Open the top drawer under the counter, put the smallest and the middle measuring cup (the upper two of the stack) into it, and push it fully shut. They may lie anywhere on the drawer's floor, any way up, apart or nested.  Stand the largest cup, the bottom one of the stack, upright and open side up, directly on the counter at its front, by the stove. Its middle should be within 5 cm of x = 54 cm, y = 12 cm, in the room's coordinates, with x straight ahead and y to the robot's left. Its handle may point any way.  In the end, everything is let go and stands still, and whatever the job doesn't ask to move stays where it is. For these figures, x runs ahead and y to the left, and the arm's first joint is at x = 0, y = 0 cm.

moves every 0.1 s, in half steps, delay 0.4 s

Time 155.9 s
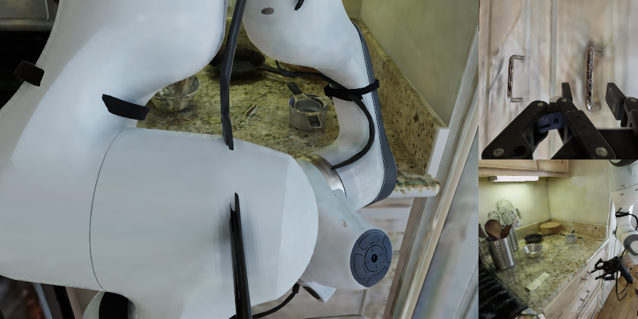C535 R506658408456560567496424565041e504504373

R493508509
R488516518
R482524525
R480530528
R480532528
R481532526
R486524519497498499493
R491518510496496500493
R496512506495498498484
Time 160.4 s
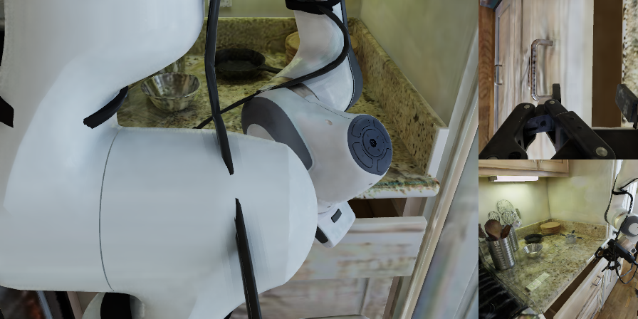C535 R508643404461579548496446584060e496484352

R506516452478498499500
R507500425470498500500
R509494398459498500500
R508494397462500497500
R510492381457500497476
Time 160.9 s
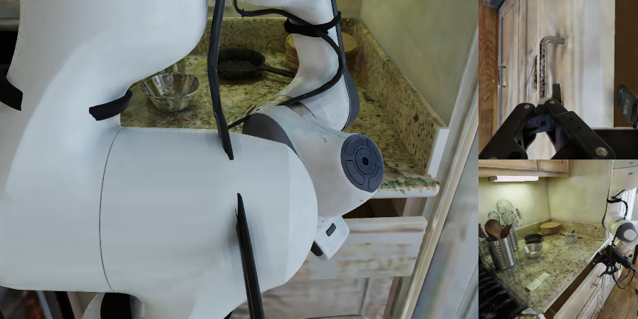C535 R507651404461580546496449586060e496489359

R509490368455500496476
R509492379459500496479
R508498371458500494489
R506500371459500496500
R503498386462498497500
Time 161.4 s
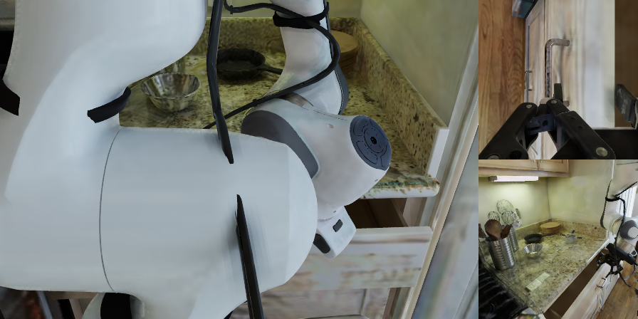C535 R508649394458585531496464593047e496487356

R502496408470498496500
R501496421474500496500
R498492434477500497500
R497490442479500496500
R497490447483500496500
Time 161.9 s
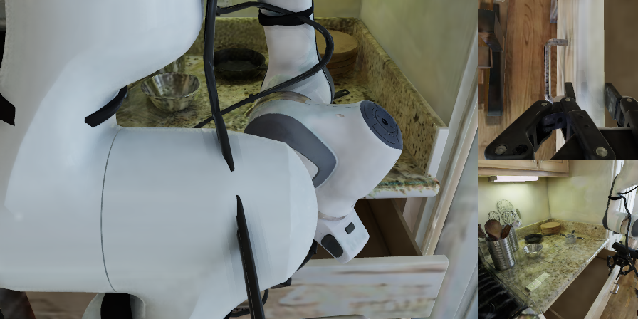C535 R510649378458590513495483598036e496484351

R497490451485500496500
R498490455488500497500
R497490453488500497500
R497488453488500497500
R496488456488500497500
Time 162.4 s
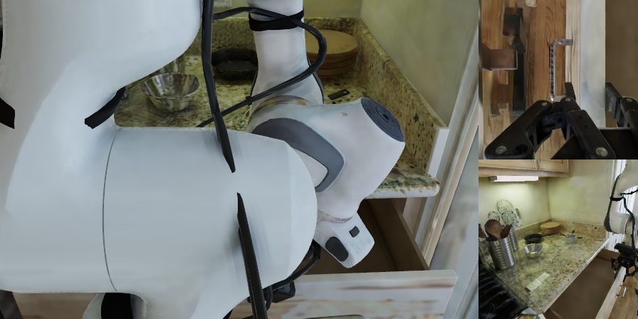C535 R510649372458591505495493600036e496483350

R497488462490500498500
R496490469492500497500
R496490476494500496500
R495490478
R495490478
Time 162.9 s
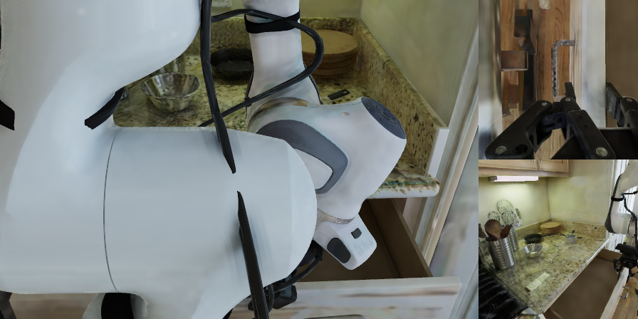C535 R510649368458591500495497600036e496483349

R495490478
R495490478
R495490478
R496490480
R496490485
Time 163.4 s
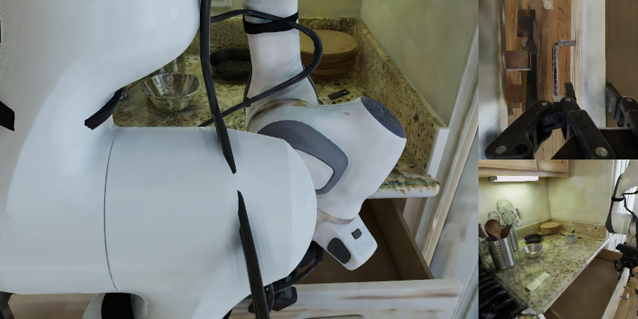C535 R510649368458591499495498600036e496482348

R495492493
R497496499
R497498503
R499498503
R500498504
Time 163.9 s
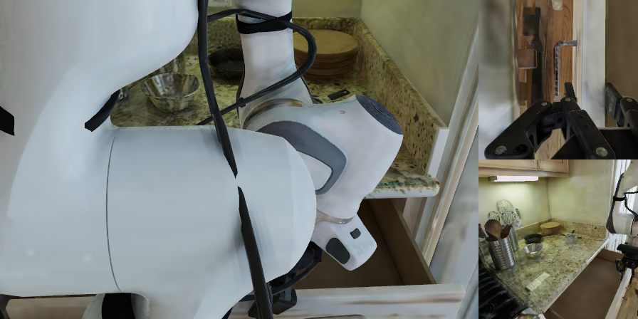C535 R510648365460592497494501600036e495481347

R500498504
R500498504
R500498504
R500500504
R500500504
R500500504
R500500504
R499496507501500502516
R498494512501500502516
R498490516501500502513
R499488522
R498464525498500496500
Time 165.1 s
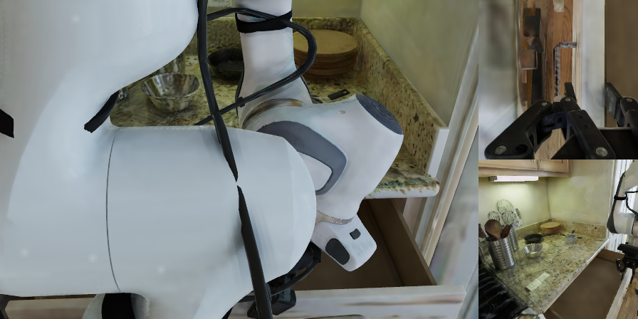C535 R510648364460592497494501600038e496481345

R497444529492500492500
R503404542490500487500
R506374559490502482500
R522358577499500483500e523466299
R539350590505500487500e514480324
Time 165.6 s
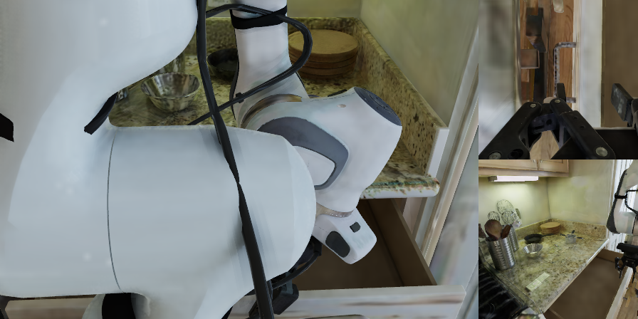C535 R511645365462592492493505600052e496479339

R539384570508502492500
R554394570507502495500
R566404572502498495500
R569418579499494492500
R567430585497494493500
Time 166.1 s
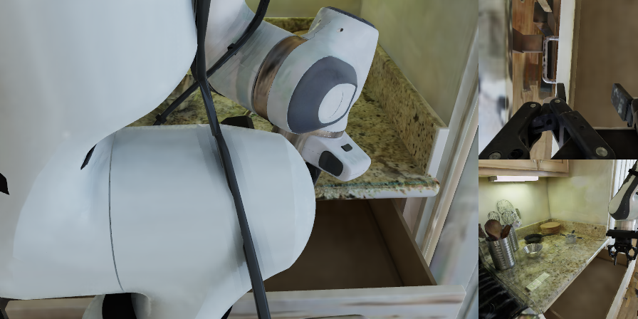C535 R514625377472595489490508599052e498474316

R561442582496492491500
R548462562493494494500
R544478568492492492500
R544486577492492492500
R545490590492490492500
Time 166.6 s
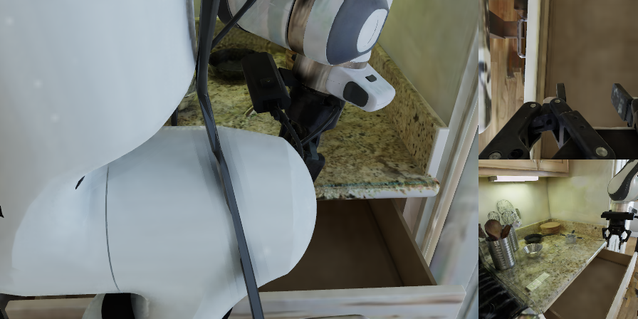C535 R523609391476597495489502599052e499473308

R536494578492492497500
R532500584493492499500
R531506593495490498500
R533510603495490498500
R527512589496490500500
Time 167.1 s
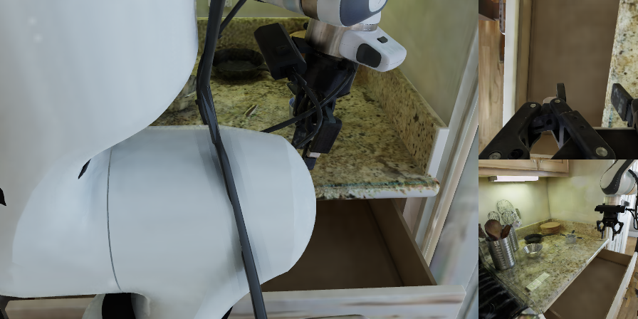C535 R530605402482598496487502599052e498474316

R527514593496490500500
R527516597496490500500
R528514606496488500500
R522514591496490500500
R521516595496490500500
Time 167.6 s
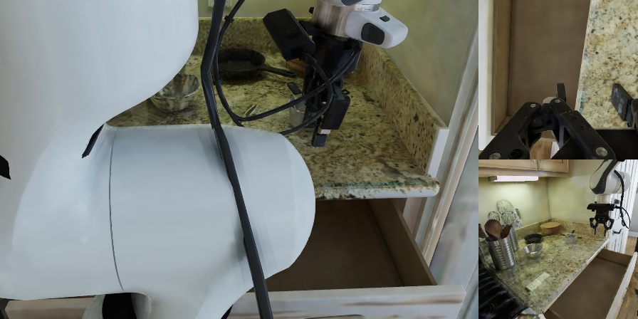C535 R535604414486599496485501599052e497475328

R523518599496490500500
R524518607498488501500
R518520592496488502500
R520524593496488502500
R522526597496488502500
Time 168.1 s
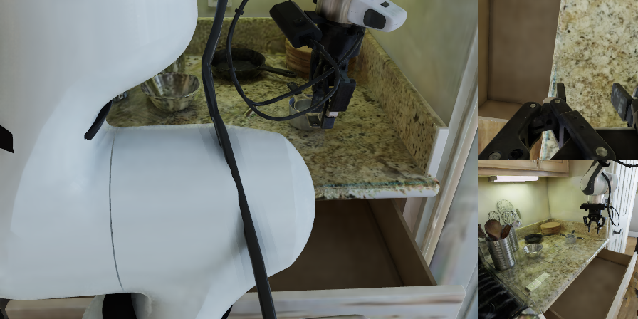C535 R541604430491600497482501598052e495479342

R524524607498488501500
R520526592497490503500
R519528594497490503500
R519530601497490503500
R520530609499488503500
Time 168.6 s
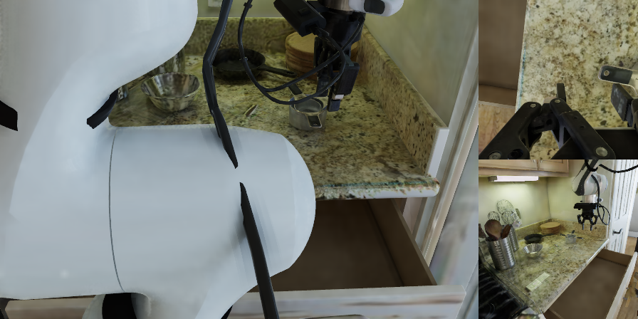C535 R546603444495600498478501598052e494485353

R514530594498488505500
R514534594498488505500
R513536590498488505500
R510534589498488505500
R505536578496490506500
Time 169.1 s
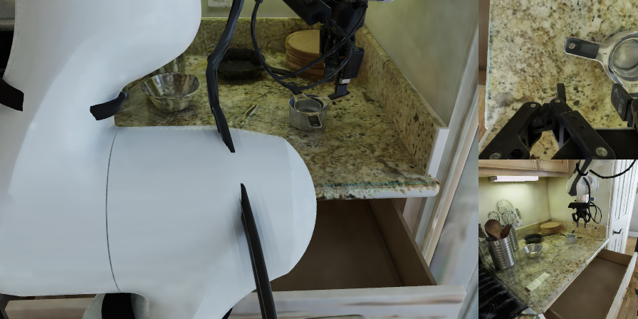C535 R552603459500600500476500597052e495492363

R501536569497490508500
R498536562497490508500
R495536554498490510500
R492536547498490510500
R490536543498492510500
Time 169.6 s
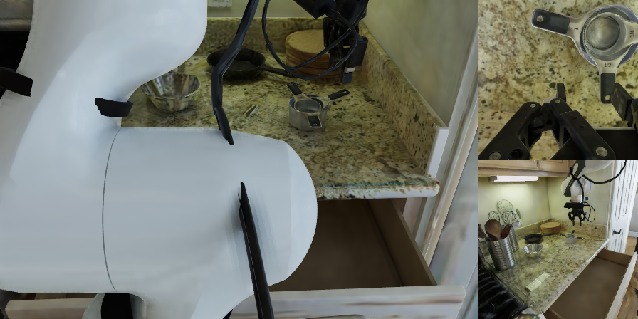C535 R556603470503600500473500596052e496499371

R488536538498492510500
R485536537498492512500
R484536535497492512500
R484536533497492512500
R484536529497492512500
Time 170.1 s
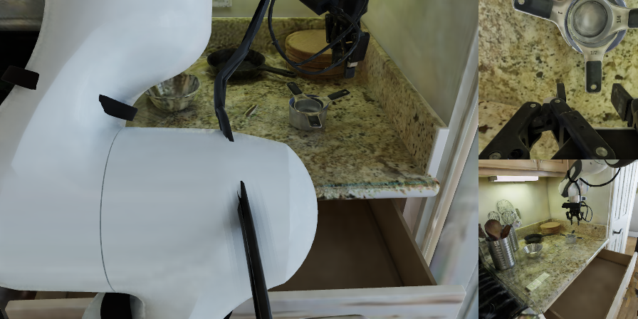C535 R558603476505600501472500596052e498504374

R482538523497492512500
R480538519497492512500
R477536517497492512500
R477536517497492512500
R476536515497492512500
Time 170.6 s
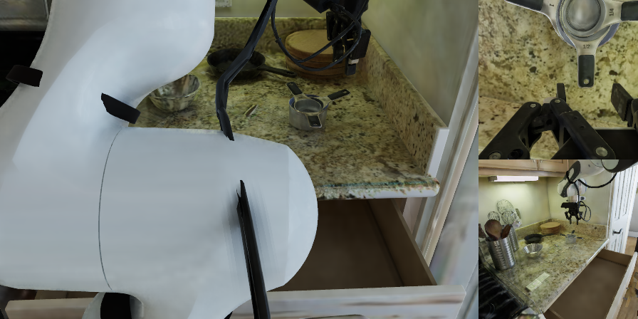C535 R559603479505600501472500596052e499506376

R478536514497494512500
R478536514497494512500
R478536514497494512500
R478536514497494512500
R478536514497494512500
R485532515499492509500
R493520514500494504500
R497508512
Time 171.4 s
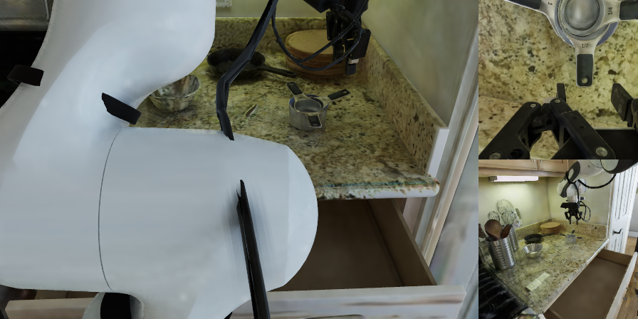C535 R559604479504600500472501596052e499508377

R497496508
R496492506
R496492506
R495494504
R495494504
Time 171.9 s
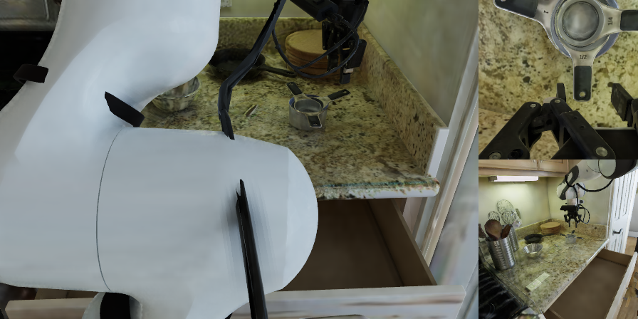C535 R557609480501600499469501595052e500511379

R497496503
R497496503
R497496503
R495496504
R495496504
R495496504
R498496501
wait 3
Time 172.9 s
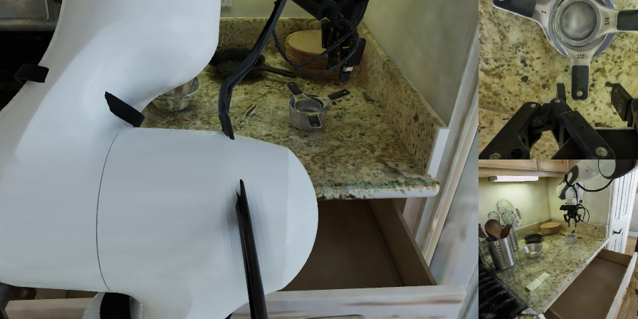C535 R557608481500600500469500595052e500511379

R503528497500498500500
R506556498500496500500
R506576498
R509586501
R507582501
R505572502
R503546503504498498492
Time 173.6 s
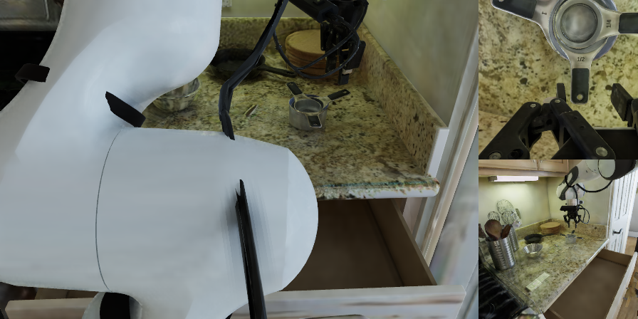C535 R557611480499600499467501595052e501512380

R503524503504498498492
R504508505504500498484
R504502505506500498490
R502502506506500498460
R502504506506500498467
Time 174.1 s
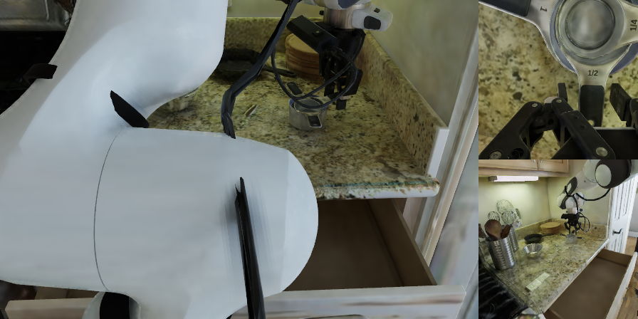C535 R557625480499600498466502594047e502518382

R502506504504500498470
R503508501503500497476
R503480501503500497477
R503452501503500497477
R503414501
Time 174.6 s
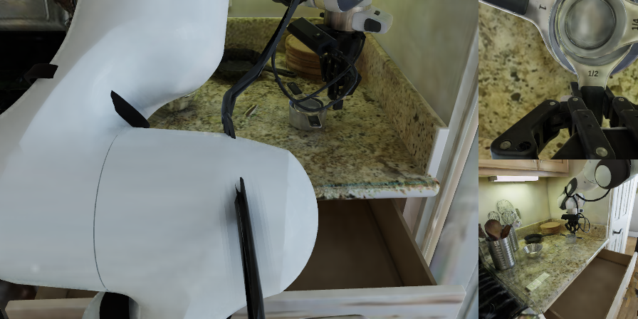C535 R557625480499600499466501594023e502518382

R502382499
R501374493
R501380487
R502420484
R501456482496502495490
R504484483495502493490
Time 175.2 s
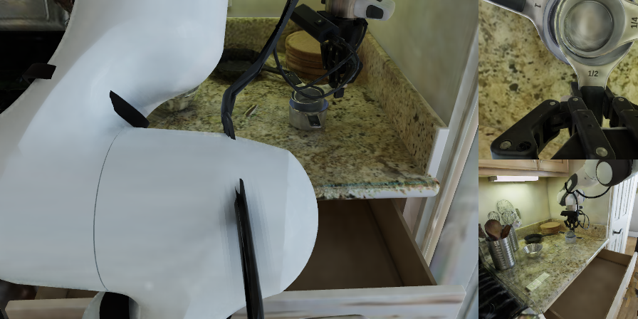C535 R557614483498600501466498594023e502515381

R504496485495502493490
R506496484495502493490
R506496484495502493490
R507496486497502493490
R507496486497502493490
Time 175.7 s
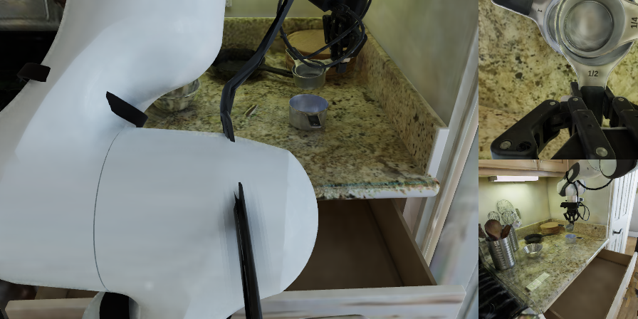C535 R557604482497600502466497594023e502511378

R507496486497502493490
R507496486497502493490
R507496486497502493490
R507496486497502493490
R503496488497502493490
R501496491
R497496493
R496494495
R498494494
R498494496
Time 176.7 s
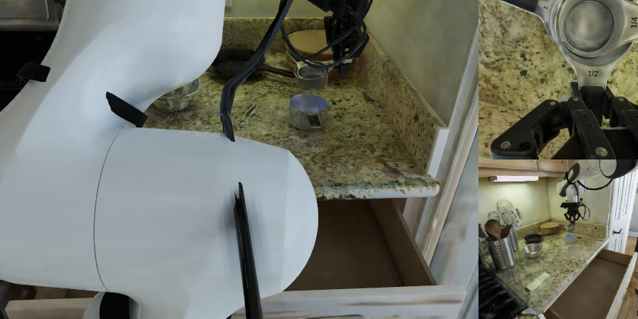C535 R558605481499600500465500594023e502511378

R498494496
R497494497
R497494497
R497494497
R497494497
R498496496
R498498496
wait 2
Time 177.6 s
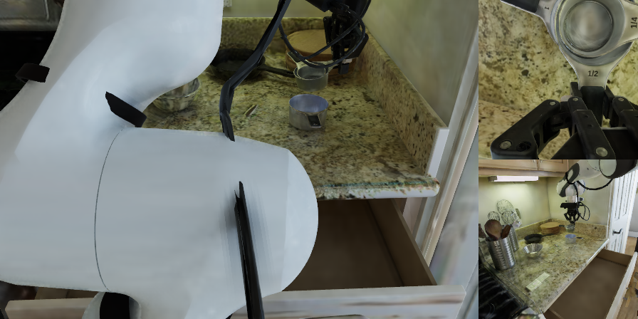C535 R558604481500600499466501594023e501510378

hold
hold
hold
hold
hold
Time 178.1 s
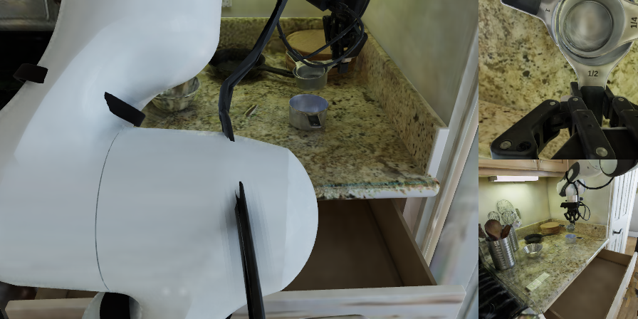C535 R557604480500600500466500594023e501509378

R491500473500492500490
R483502444500484500490
R476500430501480502490
R469498411499476503490
R465496402500472504490
R461494395502470504490
R467494414502476504490
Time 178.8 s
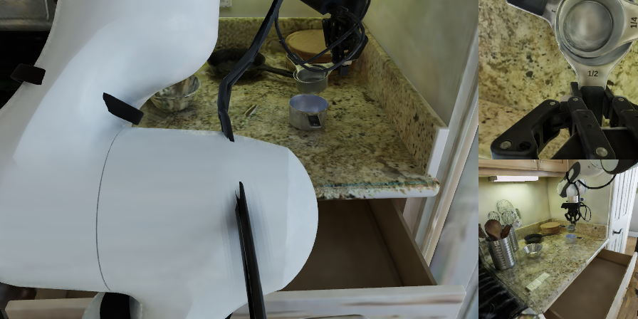C535 R557605478501600500464501593023e500507376

R467494414502476504490
R469494411501474502490
R468496405503472501490
R475494421503476501490
R474492420503476501490
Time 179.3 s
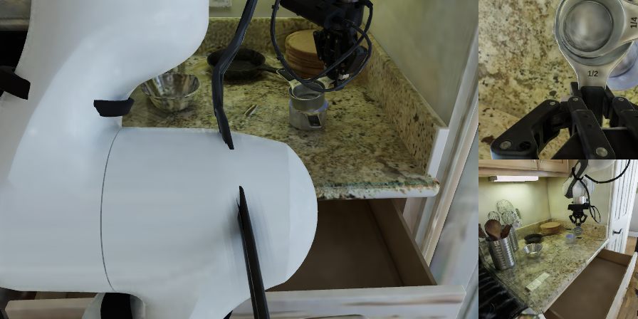C535 R551605461500600499450501587023e496494365

R475490417503474501490
R473490411503472501490
R478488429503476501490
R479486426505476502490
R478486424505476502490
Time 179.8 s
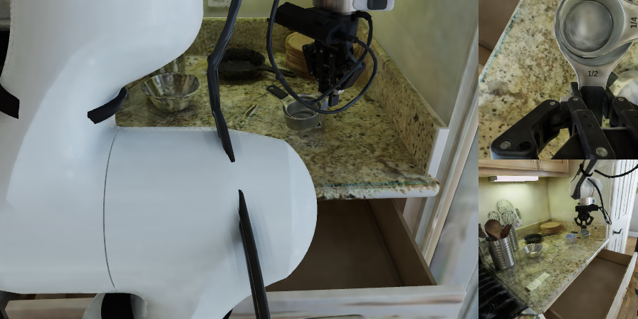C535 R546607446501600498438502579023e495485354

R478488414504474500490
R483488431504478500490
R481486430504476500490
R482484427504476500490
R481486419504474500490
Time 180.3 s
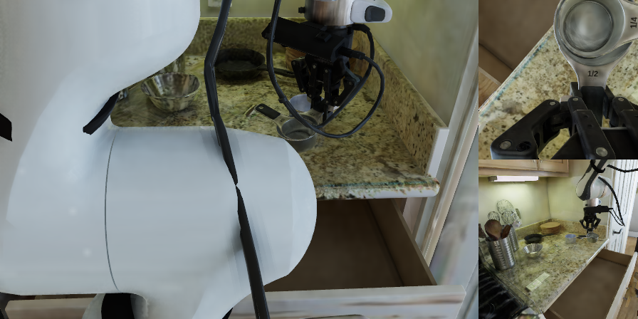C535 R541607431500600498428502569023e495479342

R486484436505478502490
R485488435505478502490
R486490432505476502490
R487496423506474499490
R494494440506480499490
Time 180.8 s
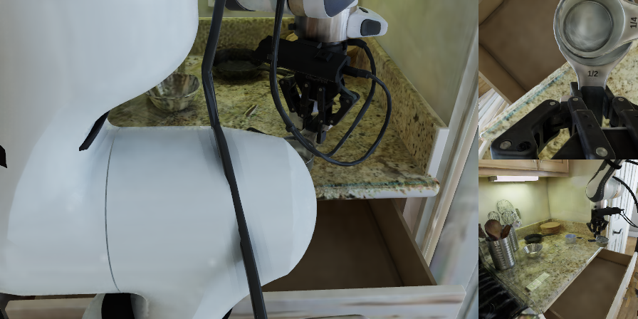C535 R535608416500600497418502558023e495475329

R499516452507484501490
R506538467507488501490
R512562471504488500490
R516550482502492499490
R522562499
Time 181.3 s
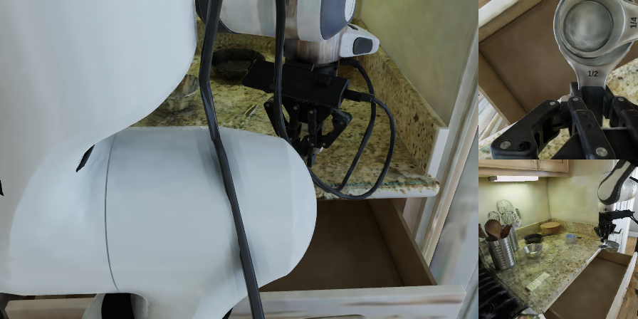C535 R529610402500600498411501546023e496473318

R526570515
R527586523
R532576523
R534582523
R535588526
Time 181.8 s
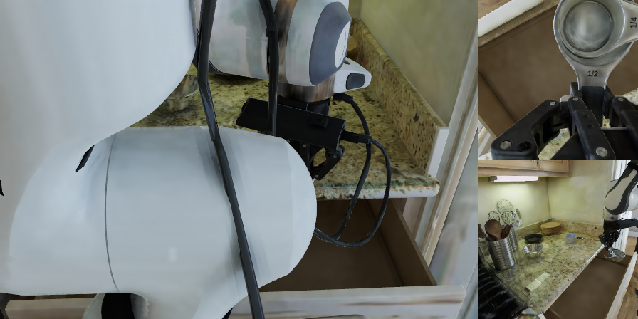C535 R527621397498600500409499541023e496474321

R533594532
R534580533
R538586532
R538592532
R535602531
